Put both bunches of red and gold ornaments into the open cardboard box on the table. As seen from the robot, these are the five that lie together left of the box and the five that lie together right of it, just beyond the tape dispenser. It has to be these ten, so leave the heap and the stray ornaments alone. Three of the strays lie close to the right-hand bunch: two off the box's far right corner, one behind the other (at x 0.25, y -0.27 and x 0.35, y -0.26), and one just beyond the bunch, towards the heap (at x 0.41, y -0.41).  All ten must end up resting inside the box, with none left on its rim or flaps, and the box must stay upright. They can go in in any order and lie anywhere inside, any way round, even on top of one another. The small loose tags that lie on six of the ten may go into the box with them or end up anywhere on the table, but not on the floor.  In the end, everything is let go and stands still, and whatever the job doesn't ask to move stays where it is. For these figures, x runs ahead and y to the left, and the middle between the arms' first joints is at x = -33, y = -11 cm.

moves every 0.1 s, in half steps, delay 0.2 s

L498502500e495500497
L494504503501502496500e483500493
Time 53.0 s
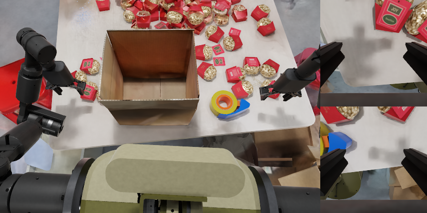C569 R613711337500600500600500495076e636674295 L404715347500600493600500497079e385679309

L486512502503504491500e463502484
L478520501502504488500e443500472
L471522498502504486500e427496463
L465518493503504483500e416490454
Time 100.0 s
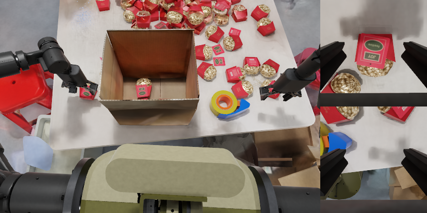C569 R613711337500600500600500495076e636674295 L413728354500600500401500516076e359623315

L497520494
L500526498
L500526500
L500522500
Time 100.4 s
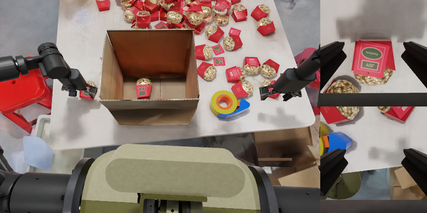C569 R613711337500600500600500495076e636674295 L412732352500600500401500516076e358625314

L501512508e500516500
L502506516e504514501
L502504516
L502502514
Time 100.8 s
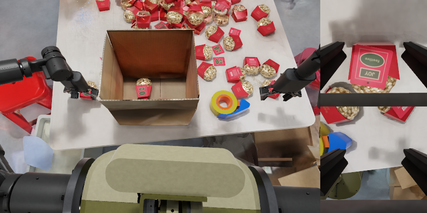C569 R613711337500600500600500495076e636674295 L412736353500600499401500515076e358627314

L502502510
L501502504502500500480
L500500500502500500480
L498500500500500500485
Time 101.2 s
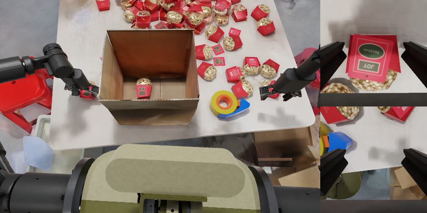C569 R613711337500600500600500495076e636674295 L412736356500600500401500515072e360628315

L500500500500500500491
L500500500500500500491
L500500500500500500491
L500488500492500501490
L500476498484500502490
L502472498482500503490
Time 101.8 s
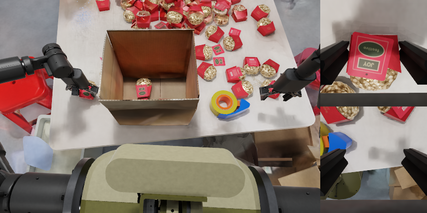C569 R613711337500600500600500495076e636674295 L413736356500600499401500516066e360628316

L502472498482500503490
L502478500488498502490
L502490500
hold
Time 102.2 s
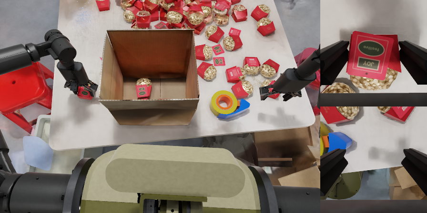C569 R613711337500600500600500495076e636674295 L412731355498599486401500516066e366625319

hold
hold
L504482510500498500490e505492503
L515430530502490502490e515466508
L532362548506480501490e528434510
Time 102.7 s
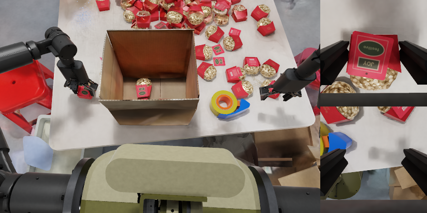C569 R613711337500600500600500495076e636674295 L412730355497599485401500515066e368623320

L546306545506476499490e537410506
L559266529505474495490e546390499
L566252498505478493490e549382488
L566264467503484491490e549388478
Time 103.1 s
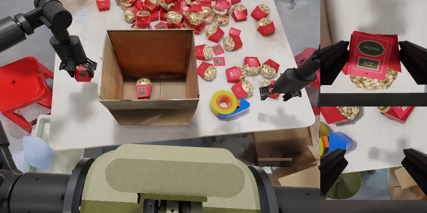C569 R613711337500600500600500495076e636674295 L420698363499599488400499500067e374610321

L557288449501490494490e546400472
L538342443499496496490e536424474
L524406462e521454480
L510464484e509482493
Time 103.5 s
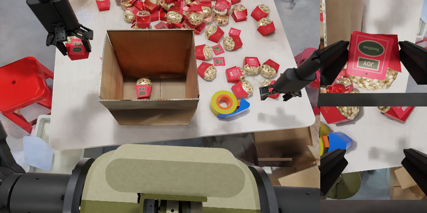C569 R613711337500600500600500495076e636674295 L432650357506599490401504489067e383588318

L502494498
hold
hold
hold
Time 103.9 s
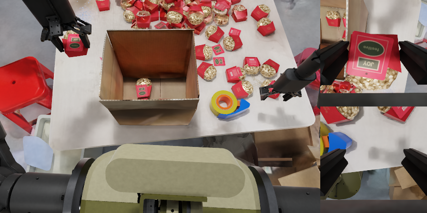C569 R613711337500600500600500495076e636674295 L435642353506599490401505489067e387583316

L552502496506514499490e523496504
L669510469522546497490e577492512
L749522424529570493490e614492515
L701522416519558493490e599496509
L588512454508526497490e545500503
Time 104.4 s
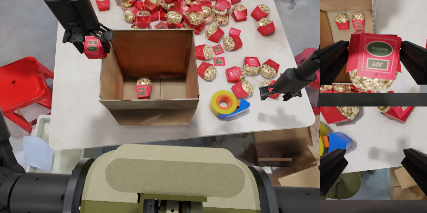C569 R613711337500600500600500495076e636674295 L458643348507600498401507510067e394582317

L515502492
hold
hold
hold
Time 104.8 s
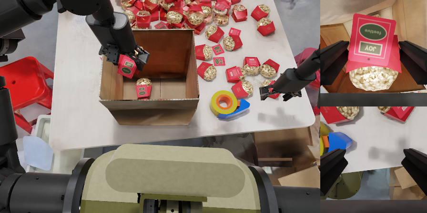C569 R613711337500600500600500495076e636674295 L476646340510599503405508530067e405582318

hold
L511518506498498500490e511506504
L538568522492490501490e535526515
L567636540488480502490e565554526
L580692548488476504490e586578531
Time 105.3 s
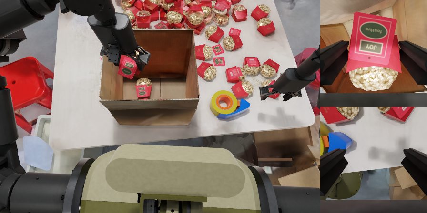C569 R613711337500600500600500495076e636674295 L478649341509600501404509528067e408584319

L581730550493474505490e599596525
L574748543499476506490e605610514
L562738533505482505490e601610500
L548704521507490505490e588600490
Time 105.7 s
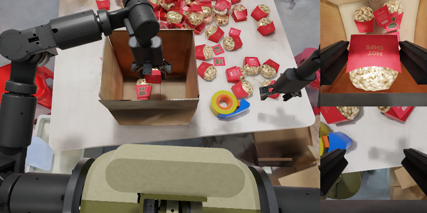C569 R613711337500600500600500495076e636674295 L495691351507600497401507509066e425600324

L536656511509496503490e570580483
L523592503506498501490e539548488
L508532497e515520494
L502506500
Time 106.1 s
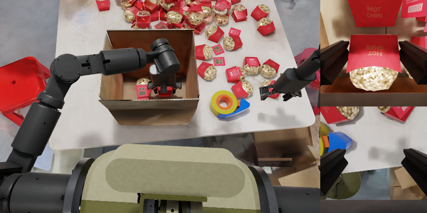C569 R613711337500600500600500495076e636674295 L504732355504600503400504502066e442619322

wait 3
L500502500
L500504500
L500504500
L500504500
L500504500
hold
L500502500500500500514e494512503
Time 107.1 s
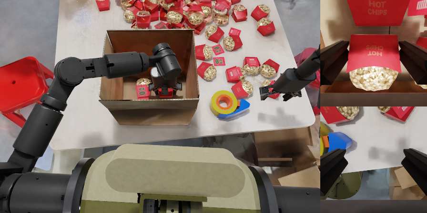C569 R613711337500600500600500495076e636674295 L505732355504600503400504501066e443621322

L500502500500500500512e494512503
L500502500500500500510
L500500500500500500505
hold
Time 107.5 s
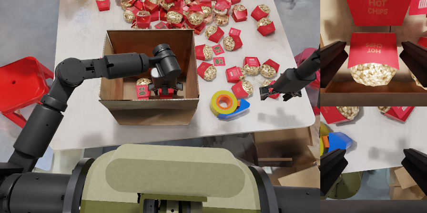C569 R613711337500600500600500495076e636674295 L505733355504600503400504502074e443622322

hold
hold
hold
hold
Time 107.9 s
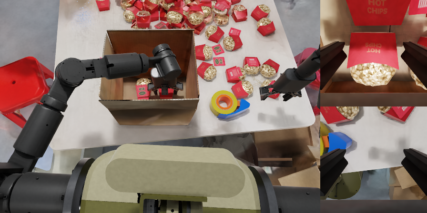C569 R613711337500600500600500495076e636674295 L505733356504600504400504502075e443622322

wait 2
L495484505498492498500e490490504
L484438515493474493500e464464514
L473378520488456486500e428432521
L467322523484444478500e398406520
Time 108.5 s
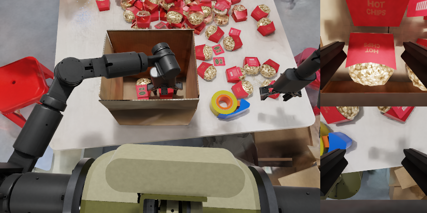C569 R613711337500600500600500495076e636674295 L504731356505600502400505496075e440620323

L467286511482442475500e384394508
L469270493481448471500e381396492
L466280477483456472500e383406480
L471322470488470478500e411430473
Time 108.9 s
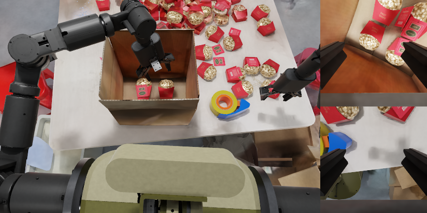C569 R613711337500600500600500495076e636674295 L497692359522597495413517454075e421602325

L482390476494484485500e444460480
L493456491497494494500e480484491
L498492498
hold
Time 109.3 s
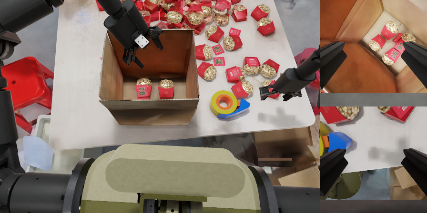C569 R613711337500600500600500495076e636674295 L492659354537593493427525437075e403589321

hold
hold
L479486523500488498500e484502501
L422456583493454493500e441508497
L345432638486418486500e399516491
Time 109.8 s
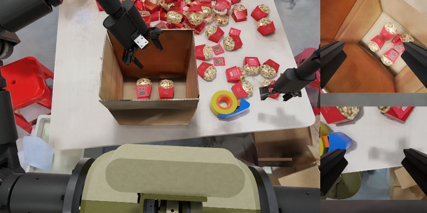C569 R613711337500600500600500495076e636674295 L492658355537593493428524435075e401589321

L297430641481404481500e378524483
L291446614479410481500e387526477
L350472566484440486500e426520481
L439490524495478495500e470508492
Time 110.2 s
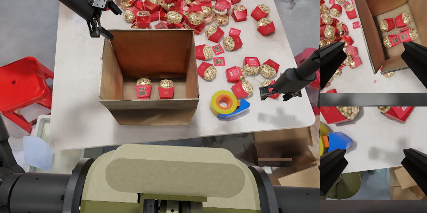C569 R613711337500600500600500495076e636674295 L458645381547588508479519404075e384592319

L490498502
hold
hold
hold
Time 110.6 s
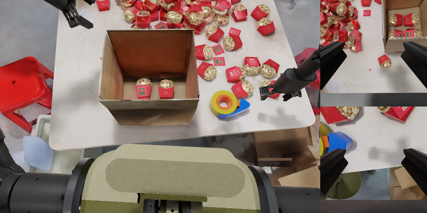C569 R613711337500600500600500495076e636674295 L445643386548587512498515401075e376594317

hold
L499520506496496501500e501508504
L493570519491486506500e500528512
L487634530487474510500e497554519
L481684533484466513500e491574522
L479714520482464513500e493588521
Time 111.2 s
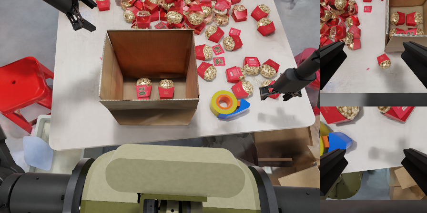C569 R613711337500600500600500495076e636674295 L444657390544589512508509401075e376601320

L484724499484466513500e492594515
L490714477485470510500e493592509
L498686464487476508500e497584505
L502648459489484506500e498568500
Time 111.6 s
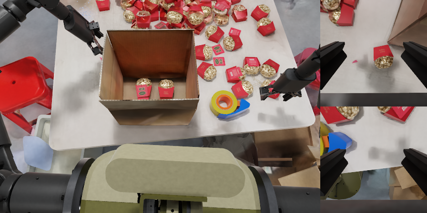C569 R613711337500600500600500495076e636674295 L441698391534593511532500405075e374616323

L503588469492492501500e498540498
L500532486e498514498
L500504498
hold
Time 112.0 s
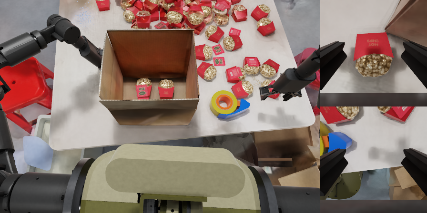C569 R613711337500600500600500495076e636674295 L441725384529595507541494409075e374628323

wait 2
L502506502
L502510502
L504510499
L502510500
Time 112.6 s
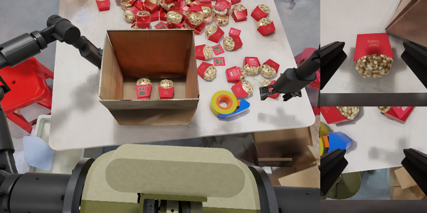C569 R613711337500600500600500495076e636674295 L441725384530595507541494409075e374629323

L502508502
L502508502
L502508500
L500506500502500502500
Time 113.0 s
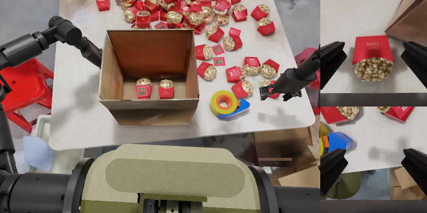C569 R613711337500600500600500495076e636674295 L442727384530595507541494409075e374630323

L500506502
L502506500
L502504500
L500504500
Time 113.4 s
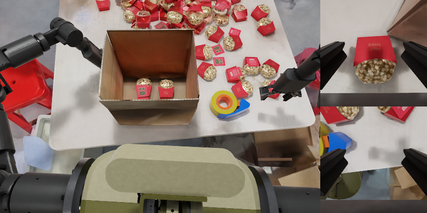C569 R613711337500600500600500495076e636674295 L442728385530595508542495409075e375630323

L500504500
L502506500
L502506502
L500504500
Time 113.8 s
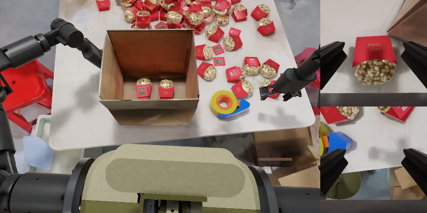C569 R613711337500600500600500495076e636674295 L443729385530595508542495409076e375630323

L502504500
L502506500
L500506500
hold
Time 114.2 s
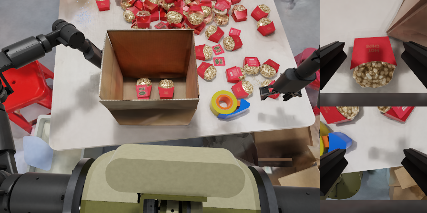C569 R613711337500600500600500495076e636674295 L443730384530595508541495409076e375631324

hold
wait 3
L500508502500502500500
L500516502
L500518500
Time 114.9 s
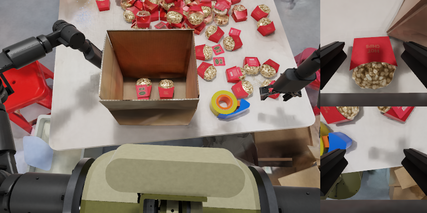C569 R613711337500600500600500495076e636674295 L443731385530595508541495409076e376631324

L500514500498502500500
L500512500
L504512501
L504510499
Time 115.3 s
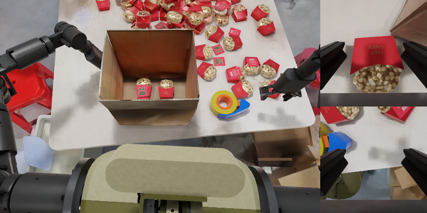C569 R613711337500600500600500495076e636674295 L443734385530595508540495409076e377633324

L502504500500500500481
L500500500500500500481
L502500500500500498485
L502500500500500500491
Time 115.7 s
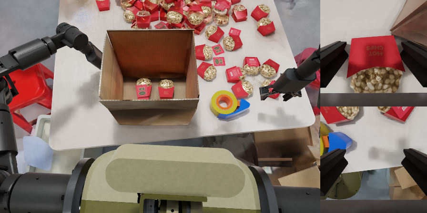C569 R613711337500600500600500495076e636674295 L443735385529595507540494409069e378634324

L500500498500500500491
L500500500500500500491
L496488501
L491478497
L491474497
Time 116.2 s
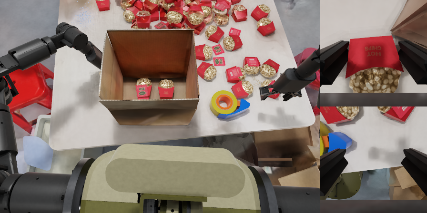C569 R613711337500600500600500495076e636674295 L443735385530595507540494409066e378634324

L494476499
L498488498
hold
hold
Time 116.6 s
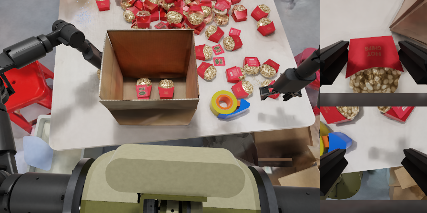C569 R613711337500600500600500495076e636674295 L441732385529595507540495409066e376632324

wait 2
L499476508502502498490e494490499
L494408527509506494490e479460493
L490326542519512491490e461424484
L486262541529516489490e449400470
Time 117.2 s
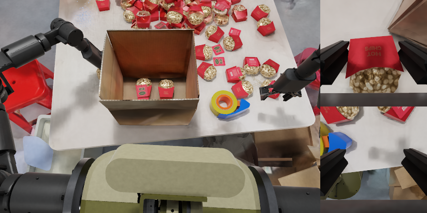C569 R613711337500600500600500495076e636674295 L441727386530595508539495408066e374629323

L483228521533522489490e442392454
L479226495535526490490e443398444
L477254471535524492490e448416439
L482312462530520495490e459440446
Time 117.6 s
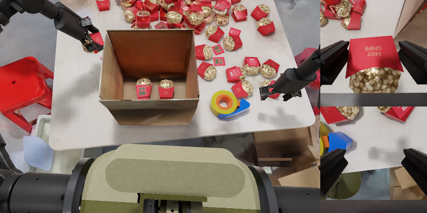C569 R613711337500600500600500495076e636674295 L438677392539589522526512404066e364610316

L487384470518512499490e476464465
L494456489506504499490e492486487
L498494498
hold
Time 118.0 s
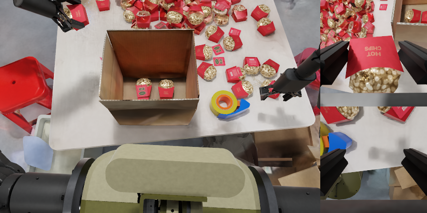C569 R613711337500600500600500495076e636674295 L435642386545583532515529405066e357598307

hold
hold
L542494485507512503490e513484504
L639482442516540514490e550444510
L717492383524568523490e593402512
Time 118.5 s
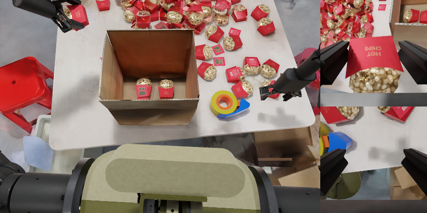C569 R613711337500600500600500495076e636674295 L436642385545583532512529405066e359596307

L720524340523576529490e615384496
L662548343517564532490e613394482
L585546394510538523490e576432480
L528524457504514510490e531474489
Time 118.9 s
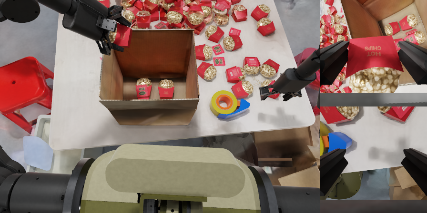C569 R613711337500600500600500495076e636674295 L476644359544587523463541416066e374579308

L503504493
hold
hold
hold
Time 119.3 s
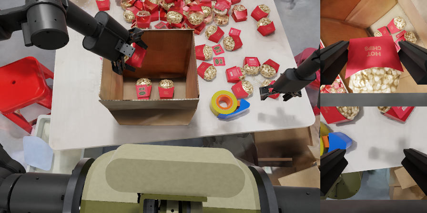C569 R613711337500600500600500495076e636674295 L483649349540590520450540423066e384572306

L505516505498500500490e507504505
L516560514492500501490e529510520
L527616520489500506490e558518535
L528666524485498510490e582528548
L518698525486498512490e597540552
L503710522490500512490e602552547
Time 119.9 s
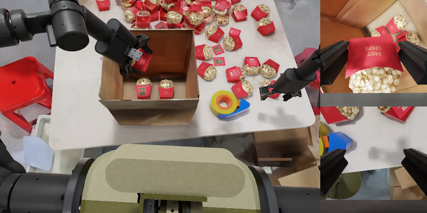C569 R613711337500600500600500495076e636674295 L487666353537591516450534421066e392575311

L490696516494500513490e597556539
L480670513498500512490e588556531
L477632510500502510490e570548519
L484576502501502508490e540530510
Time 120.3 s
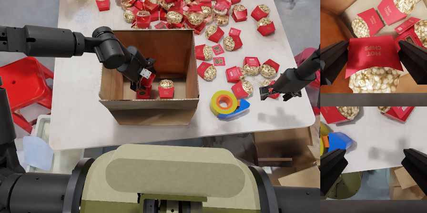C569 R613711337500600500600500495076e636674295 L487708357529595510447524419066e412584320

L496530501e515514504
L500506500
hold
hold
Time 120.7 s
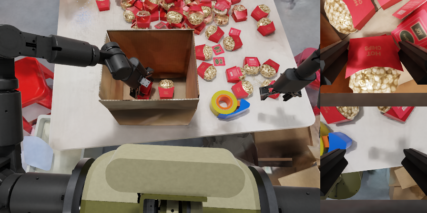C569 R613711337500600500600500495076e636674295 L484723358524597510445522419066e420591322

hold
L500502500
L500504500
L500504500
L500504500
L500506500
L500504500500500500514
